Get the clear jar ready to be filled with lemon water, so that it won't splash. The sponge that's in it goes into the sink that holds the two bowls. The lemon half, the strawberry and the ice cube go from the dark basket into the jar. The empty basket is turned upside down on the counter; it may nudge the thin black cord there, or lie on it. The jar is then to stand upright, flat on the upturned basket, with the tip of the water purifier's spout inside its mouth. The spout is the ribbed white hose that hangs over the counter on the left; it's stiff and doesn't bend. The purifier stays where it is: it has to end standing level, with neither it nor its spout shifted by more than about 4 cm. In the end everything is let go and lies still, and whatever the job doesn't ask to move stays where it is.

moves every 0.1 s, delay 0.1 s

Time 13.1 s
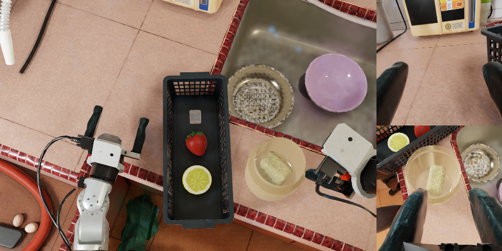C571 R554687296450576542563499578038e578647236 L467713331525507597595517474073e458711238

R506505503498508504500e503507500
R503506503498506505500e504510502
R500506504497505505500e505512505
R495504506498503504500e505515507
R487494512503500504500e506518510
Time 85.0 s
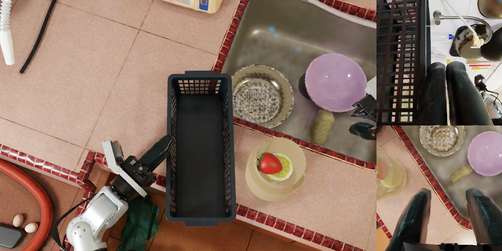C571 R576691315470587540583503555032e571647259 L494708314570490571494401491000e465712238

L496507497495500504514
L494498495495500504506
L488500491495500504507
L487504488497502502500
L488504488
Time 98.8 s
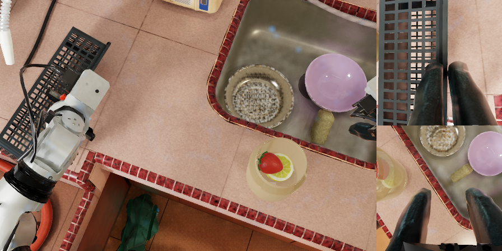C571 R576691315470587540583503555032e571647259 L445704333483578561575550457005e436668267

L482505508515500520496
L482507509515500520496
L481509509515500520496
L482510509515501520496
L484508509514501518496
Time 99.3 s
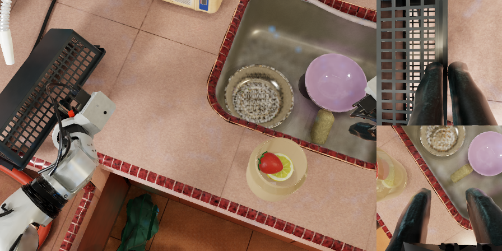C571 R576691315470587540583503555032e571647259 L439712333465559572554576464004e435676265

L486503508512500514496
L486500508511499511496
L487498507510499509496
L488497507509499508496
L489496507508499508496
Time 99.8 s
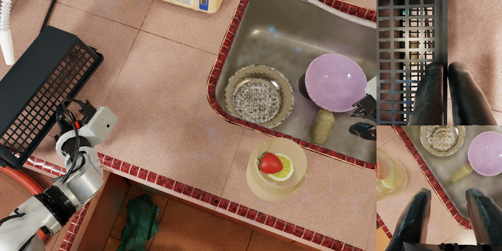C571 R576691315470587540583503555032e571647259 L436718334458545579538588471004e436682263

L490496507508499507497
L489495506508499507497
L490493506507498505496
L492493505505498503497
L493493505504498502497
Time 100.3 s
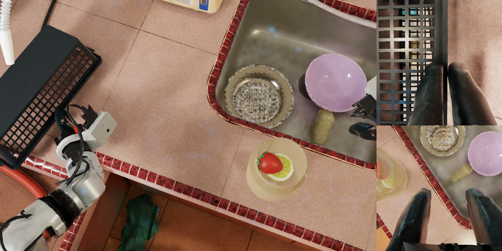C571 R576691315470587540583503555032e571647259 L435720335456538581531592475004e437685263

L494493505504498501536
L494492504504498501536
L494491504504499501526
L494489505504499501507
L494490504504499501500
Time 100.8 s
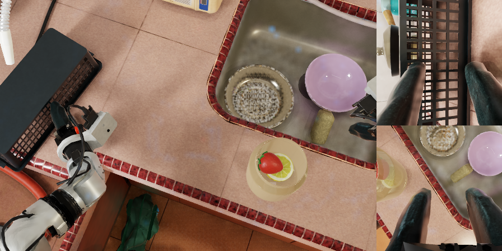C571 R576691315470587540583503555032e571647259 L434721335455537581531592476039e437685263

L494491504504498501500
L494491504503498501500
L495493503502499501500
L498496502
L499497501
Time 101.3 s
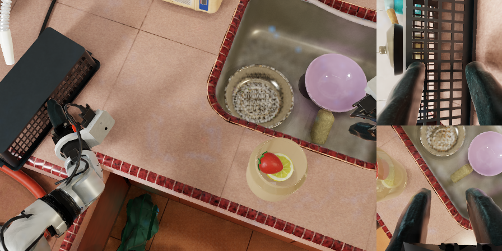C571 R576691315470587540583503555032e571647259 L433720335454535582530593478039e437685263

L500498501
L501498501
hold
hold
hold
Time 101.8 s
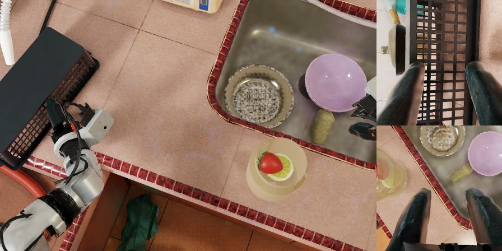C571 R576691315470587540583503555032e571647259 L433719336454534582530593478039e437685263

hold
L512494493
L524488487
L522491487
L520478487499499499500
L520463487500499498500
L523457488505501493500
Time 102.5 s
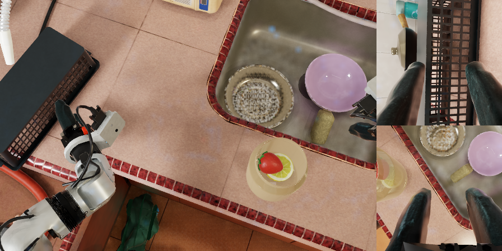C571 R576691315470587540583503555032e571647259 L440711332453533582530593480039e438685263

L521461490509502488500
L517471493512502484500
L515480496513502483500
L512484497514501483494
L513485498515502483494
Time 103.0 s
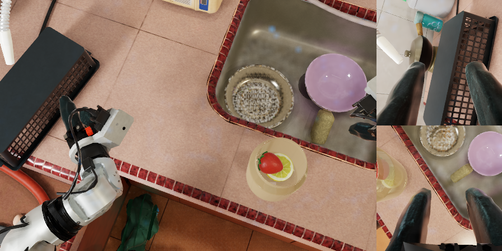C571 R576691315470587540583503555032e571647259 L447696329460527588546589494038e437687262

L513485498515502483495e497505493
L512485499516502483500e497504493
L513488498514502482500
L512488498514502482500
L512485498515502483495
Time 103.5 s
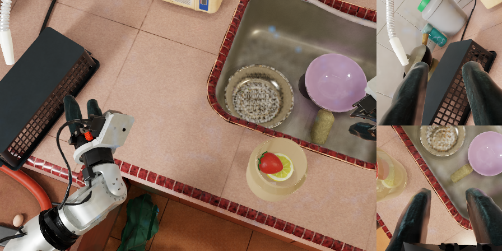C571 R576691315470587540583503555032e571647259 L451690328466515593566574512033e437690258

L511485498516502483495
L508490498510501488500
L505496499505501494500
L503500499
L503502499
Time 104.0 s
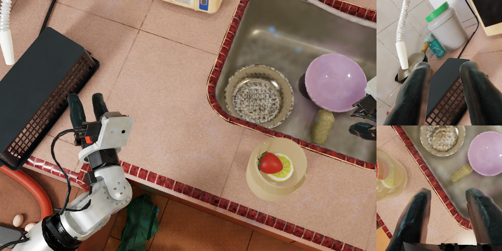C571 R576691315470587540583503555032e571647259 L454685328468505595577560523028e438693257

L503503499
L503503499
L502503499
L502503499
L501502499
hold
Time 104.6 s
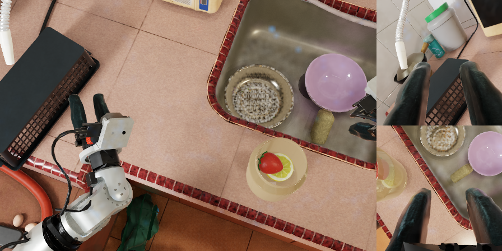C571 R576691315470587540583503555032e571647259 L454686328469505595577559522028e438693257

hold
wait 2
L515501498496506497500
L531501495492512494500
L529501495493511495500
L529501494492512495500
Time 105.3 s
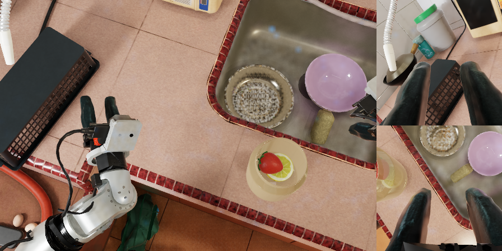C571 R576691315470587540583503555032e571647259 L461686327477511597581557513028e439693258

L533502494491514494500
L529501495493512495500
L530502494492512495500
L535503493491514494500
L529502494492512495500
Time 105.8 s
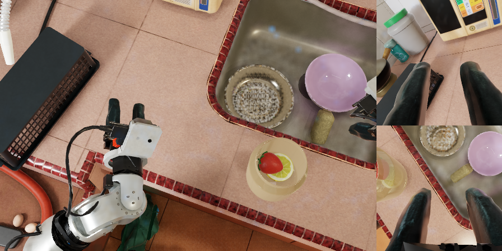C571 R576691315470587540583503555032e571647259 L474687325497522597586550491028e444694261

L529502494492512496500
L535503493491514495500
L530503494492512495500
L530505493491512495500
L535505491491513495500
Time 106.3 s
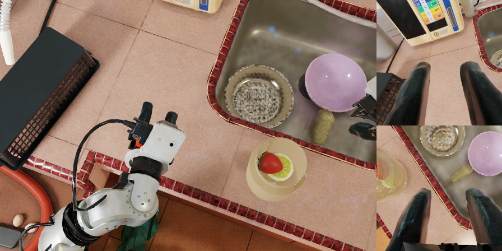C571 R576691315470587540583503555032e571647259 L488687323517532593587540470028e449693266

L534504491491513495500e507492510
L533505490491512496500e506492509
L537507488491513495500
L537507487491513495500
L537507487491512495500
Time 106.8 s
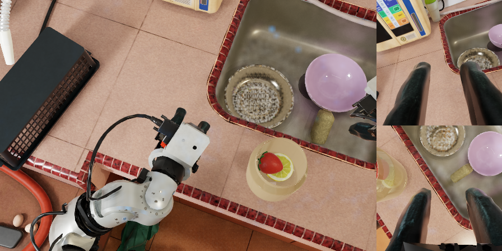C571 R576691315470587540583503555032e571647259 L504688319537540584582529450028e454692270

L538506485491512495500
L541507483491513495500
L527505489494509497500
L527505489495508497500
L531505486494509497500
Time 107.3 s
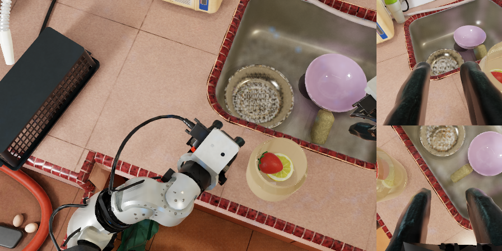C571 R576691315470587540583503555032e571647259 L519691313553545572574516435028e461692271

L538505483494511496500
L528505488495508497500
L528505488495507497500
L533505485495509497500
L537505483494510496500
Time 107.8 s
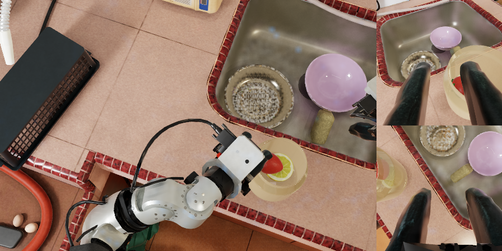C571 R576691315470587540583503555032e571647259 L533693308564547561566506425028e468692272

L527505488496507498500
L524504489496506498500
L522503489496506498500
L521503490497506498500
L517502492497505498500
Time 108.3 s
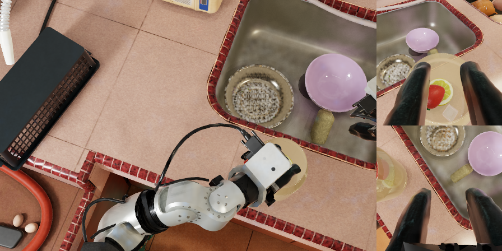C571 R576691315470587540583503555032e571647259 L544695303572547551558498419028e474692271

L515502492498505499500
L513501493498504499500
L511501494499503499500
L510500494499503499500
L510500494499503499500
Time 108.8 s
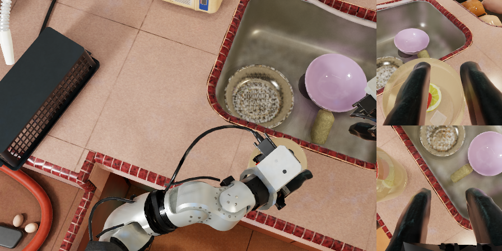C571 R576691315470587540583503555032e571647259 L550696301575547546554495416028e476691271

L510500494498503499500
L508500495499503499500
L505500496
L504499497
L502499498
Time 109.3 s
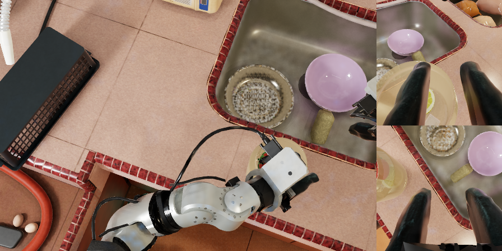C571 R576691315470587540583503555032e571647259 L552696299577547543552493415028e478691271

L502500498
L502499497
L502499498
L502499498
hold
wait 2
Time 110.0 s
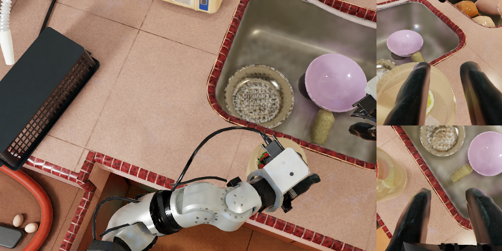C571 R576691315470587540583503555032e571647259 L553696299577546543551494414028e478691271

hold
L501507496
L501512494
L501513493
L501508494
L501507497
L500507499
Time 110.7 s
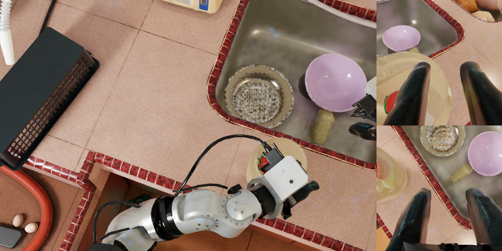C571 R576691315470587540583503555032e571647259 L553700297577547542551493414028e477693269

L500508500
L499510501
L498510501
L498508502
L499504502500499500489
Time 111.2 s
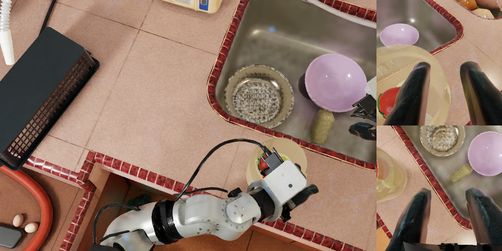C571 R576691315470587540583503555032e571647259 L554704296578547542551493414028e477695268

L499502502500499500489
L498502501499499500494
L498502501
L499501501
hold
